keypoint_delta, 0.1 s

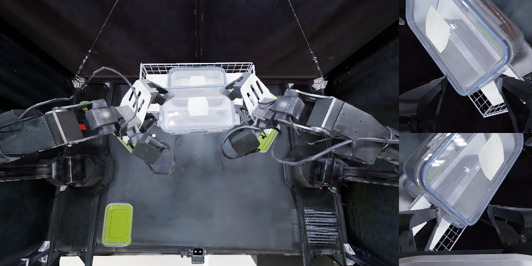R 77 405 182, -56 71 44, -57 -71 41, 57. L -89 404 164, 55 72 44, -55 70 -45, 60. Camera 771, 0 97 22, 100 0 0

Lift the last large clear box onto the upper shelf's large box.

R485493543480492492489495487 L507494552515492500505494495
